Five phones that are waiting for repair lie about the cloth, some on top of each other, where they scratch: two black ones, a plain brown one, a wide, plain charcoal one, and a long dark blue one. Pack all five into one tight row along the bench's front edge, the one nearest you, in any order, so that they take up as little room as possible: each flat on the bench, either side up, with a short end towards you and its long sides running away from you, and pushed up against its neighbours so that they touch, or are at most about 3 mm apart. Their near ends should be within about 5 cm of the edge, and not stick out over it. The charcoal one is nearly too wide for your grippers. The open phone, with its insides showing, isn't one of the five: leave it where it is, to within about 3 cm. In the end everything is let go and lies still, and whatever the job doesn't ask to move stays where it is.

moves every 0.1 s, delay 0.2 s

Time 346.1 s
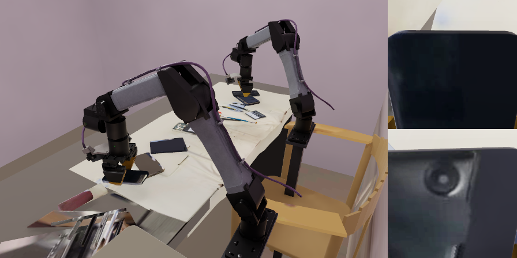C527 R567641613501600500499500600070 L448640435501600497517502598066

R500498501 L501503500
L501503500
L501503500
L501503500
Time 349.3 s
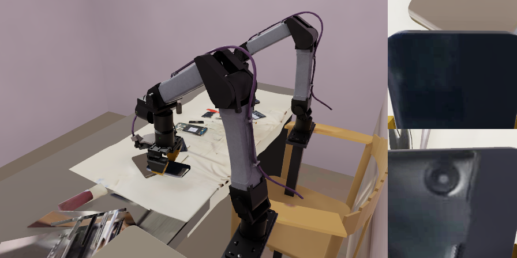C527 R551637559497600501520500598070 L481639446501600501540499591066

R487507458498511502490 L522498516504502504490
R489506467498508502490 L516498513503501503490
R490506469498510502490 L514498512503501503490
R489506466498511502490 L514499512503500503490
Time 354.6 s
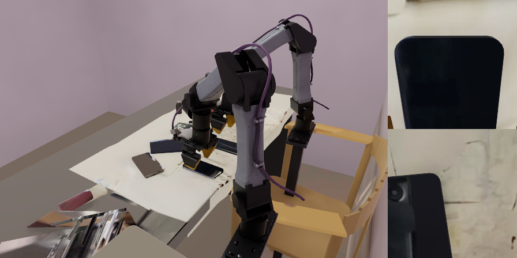C527 R532639510490599498562508578079 L507644460497600506557497582074

R527499543501501497500 L481483499501506501500
R523498535 L486487496500506500500
R523499533500500497500 L488493494498507499500
R525499534500500497500 L487498493496508499500
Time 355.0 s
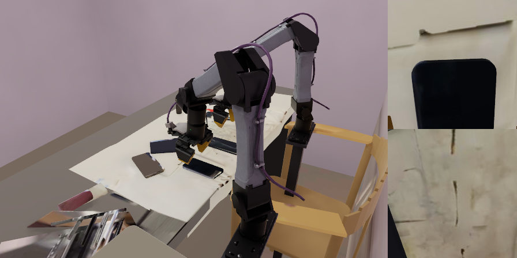C527 R536638522490599499566507575079 L501639462494599510559495581074

R528500540500501497500 L483499494496508499500
R525499531 L487501494496507498500
R524499529499500497500 L488502494496507498500
R525499531499500497500 L487502495496507498500
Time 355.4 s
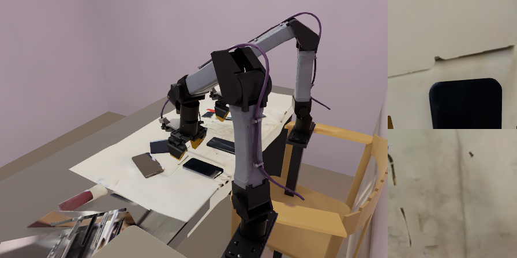C527 R539638534490599501570506571079 L495637463492599511562496578074

R528499537499501497500 L483503496496507498500
R526499528 L487503494496506498500
R525499525499499497500 L487503494496507498500
R525499527499499498500 L487503494496508498500
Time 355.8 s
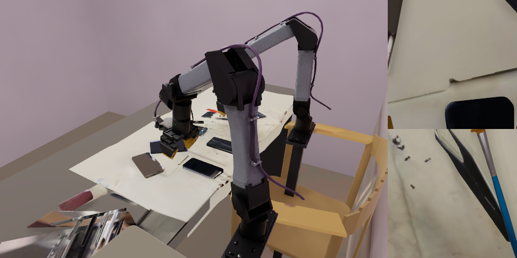C527 R542638547491600503574505567079 L489637464492599510565498576074

R526499533499501498500 L483503496496508498500
R523499526 L487503495496507497500
R520499525498499498500 L488503494496507497500
R518499528498499498500 L488503494496507497500
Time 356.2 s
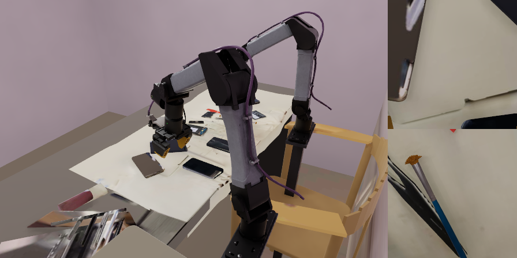C527 R547638558491600504577504564079 L483637465491599509568499573074

R519499536498501498500 L485503495496507497500
R516500528 L490504494496506497500
R516501526498500498500 L491505494496507497500
R516501527498500498500 L491505494496507497500
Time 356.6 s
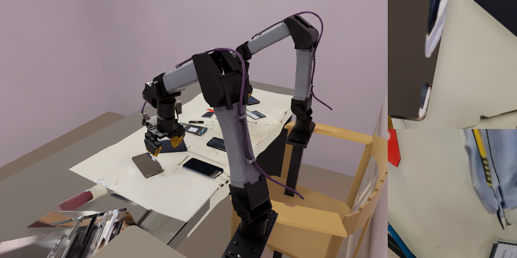C527 R551637569492599506580503560079 L476636467491599509571500571074

R517500534498501498500 L487505495496508497500
R516501527497501498500 L490505494496506497500
R516501526497500498500 L492505493496506497500
R517501527497500498500 L493506493496507497500
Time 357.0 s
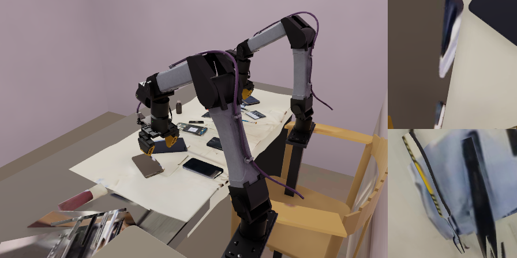C527 R554637580493599507583502556079 L471637468491599508574501567074

R519501534497501498500 L491506494496507497500
R517501525497501498500 L493506493496506497500
R516501524497501498500 L494507493496506496500
R517501525497501498500 L494507493496507496500
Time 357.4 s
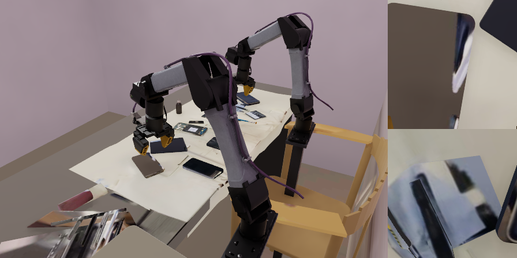C527 R558637592493599508585501552079 L467637468491599508576502564074

R518502533497502499500 L492508494496507496500
R517502524497502499500 L496508493496506496500
R517504522496502498500 L497509492496507496500
R515504519496501498500 L499510492495507496500
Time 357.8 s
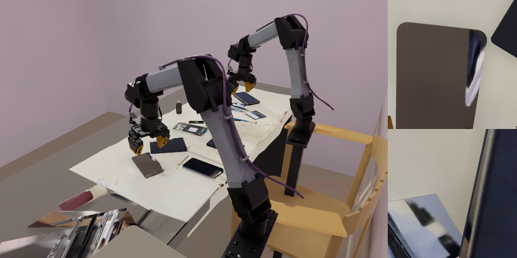C527 R561637603494599510588501548079 L463638469491599507579503561074

R514505522496502498500 L497510493495507496500
R515505514496502498500 L499509493496506496500
R514507509496502498500 L500509491496505496500
R512508506496501498500 L502509491496505496500
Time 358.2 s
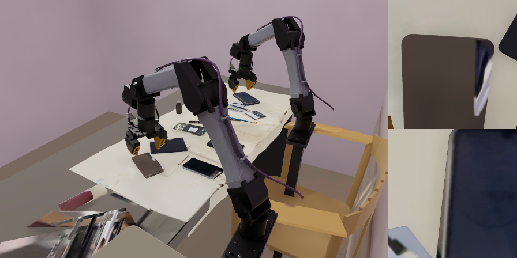C527 R563638612495599510589500545079 L461639470491599506582504557074

R512509507496502498500 L501509492496505496500
R512508507496502498500 L502510492496504496500
R512507505496502498500 L502509491496504496500
R511507503496502498500 L503509491496503496500
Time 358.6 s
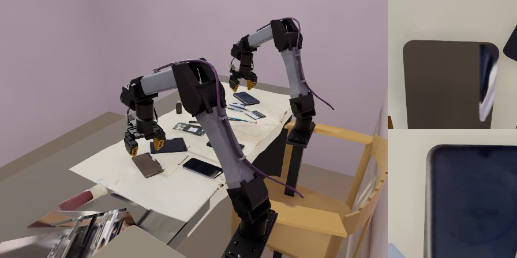C527 R564639616495599510591500542079 L460640470492600505584504555074

R510509500496502498500 L503509491496503497500
R510511499495502498500 L503509491497502497500
R510512499495502498500 L503509491497502496500
R509509499496502499500 L504509492497502496500
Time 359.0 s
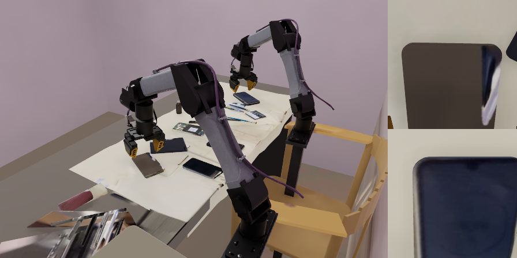C527 R565641618496600509591500541079 L460641470492600504584504554074

R509506498497502499500 L504509492497502496500
R508503497497501499500 L504508492497502496500
R508503497497501499500 L504507492497502497500
R508503497497501499500 L504507492497502497500
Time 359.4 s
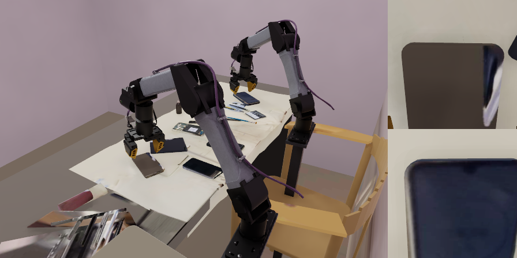C527 R565643619497600508592500540079 L460642470493600504584504553074

R508503497497501499500 L504506493497501497500
R507503497 L504506493498501497500
R505503496 L504504495498500497500
R503502496 L503502497
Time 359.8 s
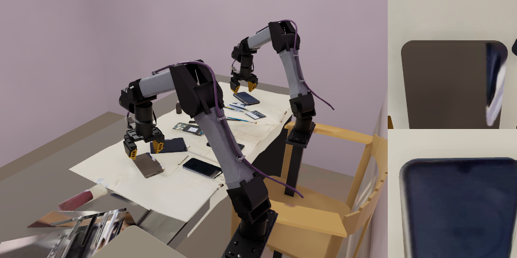C527 R566643619497600507592500539079 L460643469494600503585504552074

R501501497 L503502498
R500501498 L502501500
hold
hold
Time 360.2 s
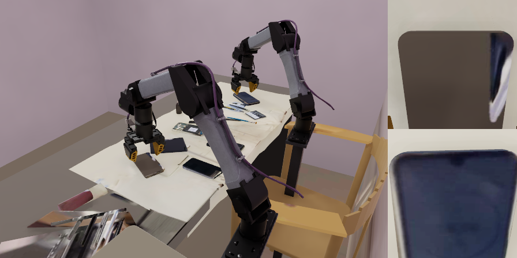C527 R567643618498600506592500539079 L460643467495600501585503552074

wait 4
R502502500500502500514 L502501499501500500518
R503503500499504500514 L503502496501501500518
R503506500498504500508 L503505495500501500510
R503509500498504500500 L500505498500501500500
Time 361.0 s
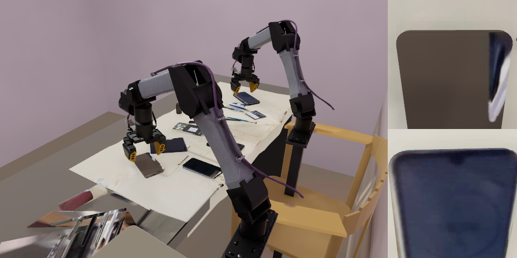C527 R568643618498600505592499539088 L461644467496600501585503552086

R501510500498504499500 L495502502
R500509500498503499500 L495504503
R499506501499503500500 L495505503
R499505501499503500500 L495507503501500501500
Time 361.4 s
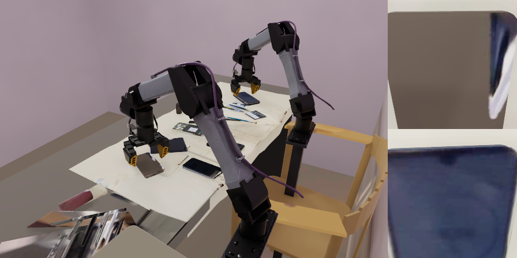C527 R569646618500600503593499538092 L463646465499600498586502552091

R498504502 L496509503
R498504503 L496510503
R498503503500503500500 L495507503501500501500
R498501503 L495503504
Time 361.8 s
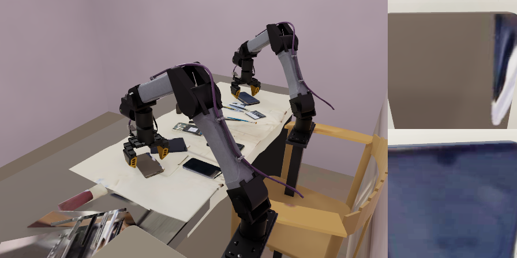C527 R569649617501600501593499537092 L463648465499600498586502552091

R497499504 L495502504
R498499503 L494501504
R498499503 L494500505
R498499503 L494500504
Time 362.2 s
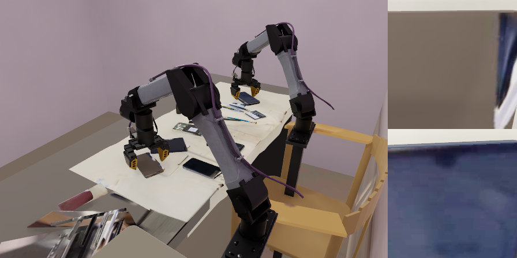C527 R569650617501600500593499537092 L463649465500600497586501552091

R498499503 L495500504
R498499503 L495500504
R498499502 L496500503
R498499502 L496500503
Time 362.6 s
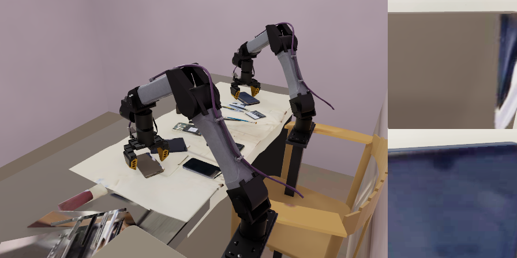C527 R569650617501600500594499535092 L463649465500600497585502552091

R499499502 L498500502
hold
hold
hold
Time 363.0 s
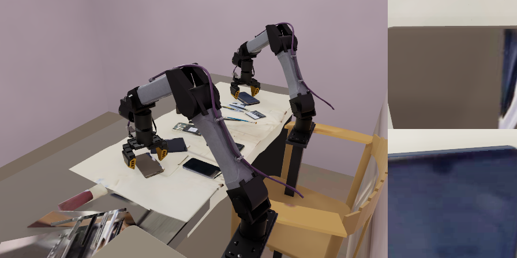C527 R569649618501600500594499535092 L461649466498600499585502552091

R499500500500499500466 L501500499499501500460
R499500500500499500466 L501500500499501500460
R500500500500499500479 L501500500499500500478
R500500500500499500479 L501500499499500500480
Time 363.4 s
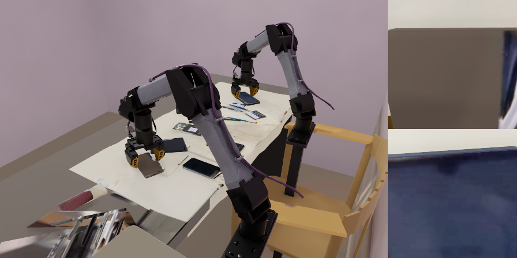C527 R568649618500600500594500535080 L461649466498600499585502552072

R500500500500499500479 L500500499499500500480
L500500499499500500480
R500499500
L500499499
R500496500 L500496498
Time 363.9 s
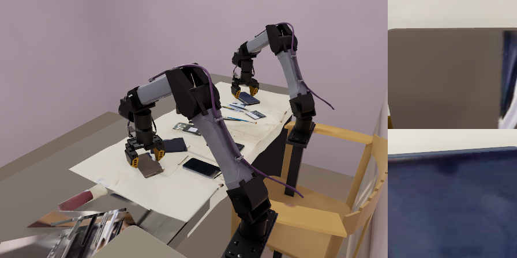C527 R568649618500600500594500535080 L461649466498600499586502552072

R500492500 L500492498
R500476500 L501476498
R500460499 L502460498
R501464497 L502463497
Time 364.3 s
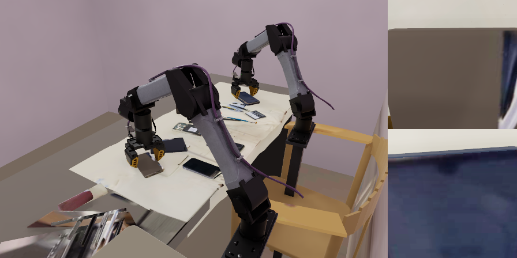C527 R568649618500600500594500535080 L461649466498600499586502552072

R503475493 L503473495
R505485489 L506483492
R505487489 L505485493
R504487492 L503485496
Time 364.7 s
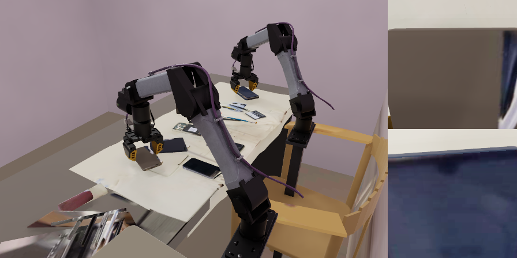C527 R567643620499600501594500535080 L460643467499600499586502552072

R503487493 L502485497
R502487495 L501485498
R502488497 L500486499
R501489498 L499486500502500502490
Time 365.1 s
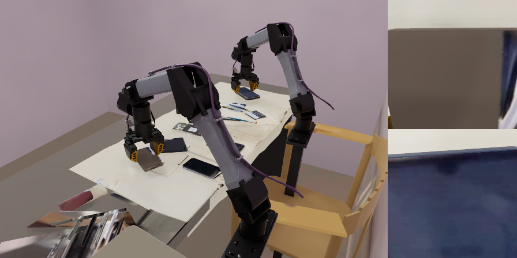C527 R568643618501600499594500535080 L461643466500600497586501552072

R500492499 L499488501502500502490
R500498499 L499492501
R501503499
R501505499
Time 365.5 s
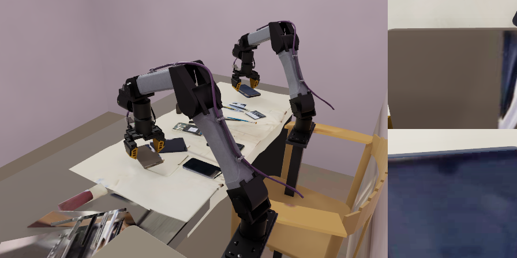C527 R568639618500600501594500535080 L461639466499600498586502552072

R501504499 L500502500
R500504499 L500502500
R500504499 L500503500
R500504499 L500503501
R500504499 L500502501
R500503500 L499502500
R500502501 L499502500
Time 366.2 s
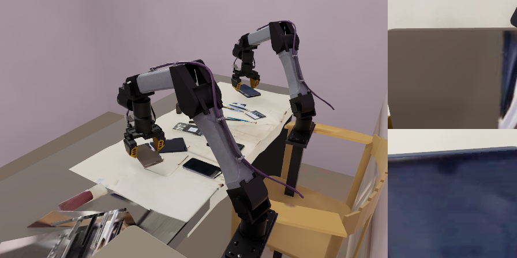C527 R568639618500600500594500535080 L461639466499600498586502552072

R500502501 L500502500
R496502491500497501490 L506502502501497500490
R493502482500493501490 L511502503502494500490
R490500470501491502490 L519502504502492500490
R483491467504489504490 L525500507503491500490
R479485471507490506490 L524497510504492501490
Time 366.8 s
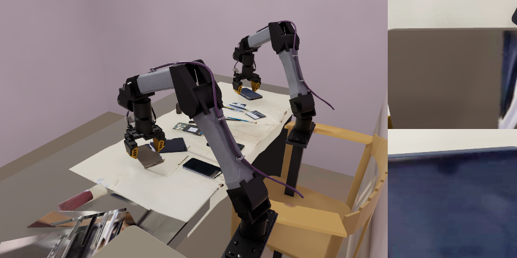C527 R570643613502600495593499537080 L463640465499600497584502554072

R477485473507491507490 L525496512505492502490
R478490471506492507490 L526498512505491502490
R478494467505492506490 L529499511505491501490
R481494477504495506490 L522500510504492501490
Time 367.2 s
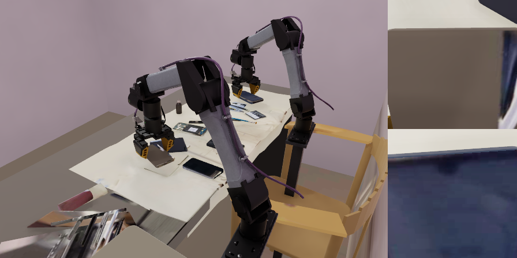C527 R567641600502600497588500547080 L470639466499600498582502558072

R480492477504495507490 L522500510504492501490
R479492475504496507490 L524500510505491501490
R479493466504496507490 L530500510505491500490
R480493474503497507490 L524499509504493500490
